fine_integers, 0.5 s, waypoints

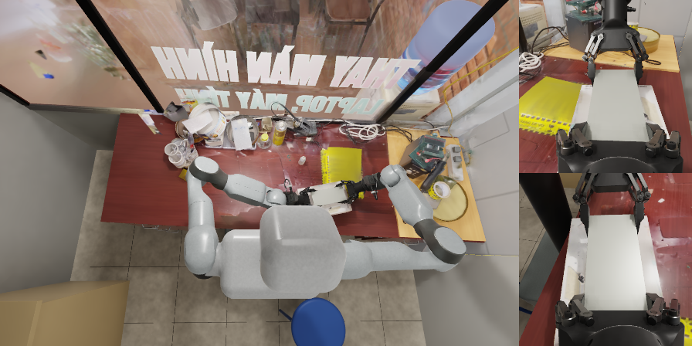R 293 -375 154, -13 56 -82, 98 19 -2, 78. L 275 -279 165, 15 -85 -51, -98 -19 1, 78. Camera 31 47 1413, 29 -2 -96, -1 -100 1
29292,-37502,15381,-16702,-20080,-5033,7805,27488,-27943,16529,17611,-14465,9945,7795

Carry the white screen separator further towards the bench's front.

28266,-42729,15915,-17888,-19375,-5619,5983,27495,-33318,17698,16481,-15140,9715,5994
